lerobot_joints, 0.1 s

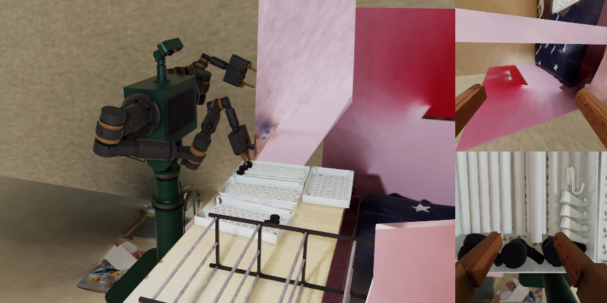R joints 161 -134 11 59 44 -103 -88, 331 146 76, 34 4 -94, 3 -100 -3, 44. L joints 16 -42 73 152 51 63 34, 254 497 373, 94 1 -35, -35 2 -94, 72. Camera 897 -1678 814, -32 88 -34, 94 34 0
{"right_j1.pos": 160.7, "right_j2.pos": -134.3, "right_j3.pos": 11.3, "right_j4.pos": 58.6, "right_j5.pos": 44.2, "right_j6.pos": -103.2, "right_j7.pos": -87.9, "right_grip.pos": 61, "left_j1.pos": 16.2, "left_j2.pos": -42.4, "left_j3.pos": 72.9, "left_j4.pos": 152.3, "left_j5.pos": 50.7, "left_j6.pos": 63.1, "left_j7.pos": 33.9, "left_grip.pos": 100}

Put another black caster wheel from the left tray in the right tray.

{"right_j1.pos": 161.5, "right_j2.pos": -139.9, "right_j3.pos": 10.0, "right_j4.pos": 54.7, "right_j5.pos": 45.4, "right_j6.pos": -104.5, "right_j7.pos": -84.3, "right_grip.pos": 60, "left_j1.pos": 16.2, "left_j2.pos": -42.4, "left_j3.pos": 72.9, "left_j4.pos": 152.3, "left_j5.pos": 50.7, "left_j6.pos": 63.1, "left_j7.pos": 33.9, "left_grip.pos": 99}
